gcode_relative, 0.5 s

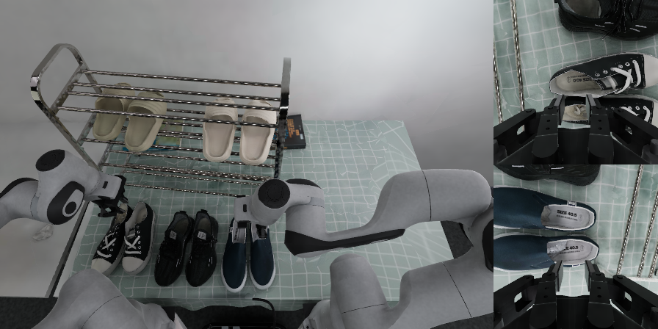R 287 -74 195, 21 7 -98, 98 2 21, 28. L 353 393 197, 10 -14 -99, -98 17 -12, 28. Camera -84 -36 1091, 55 0 -83, -2 -100 -1

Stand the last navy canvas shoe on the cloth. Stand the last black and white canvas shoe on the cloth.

M2
